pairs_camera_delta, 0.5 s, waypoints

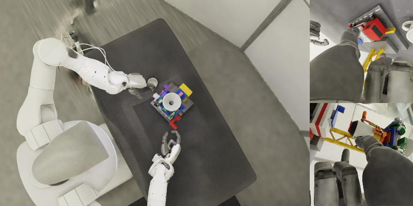R 81 161 1183, -26 -91 34, -93 13 -35, 22, tips -47 -82 194, -43 -109 193, -23 -77 97, -4 -81 91, 15 -88 82. L -47 -56 1226, 32 47 82, 72 -68 10, 65, tips -52 61 200, -51 138 199, -21 75 100, -1 76 94, 18 83 84. Camera 1322, 0 -16 -99

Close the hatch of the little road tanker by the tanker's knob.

R: position x=+0 y=+0 z=+0 rotation rx=+0.0 ry=+0.0 rz=+0.0 grip=+2 thumb thumb_x=+0 thumb_y=+0 thumb_z=+0 index index_x=+0 index_y=+0 index_z=+0 | L: position x=-6 y=-2 z=-5 rotation rx=+0.0 ry=+0.0 rz=+0.1 grip=+3 thumb thumb_x=+0 thumb_y=+1 thumb_z=+0 index index_x=+0 index_y=-1 index_z=+0 ring ring_x=+0 ring_y=+0 ring_z=+0
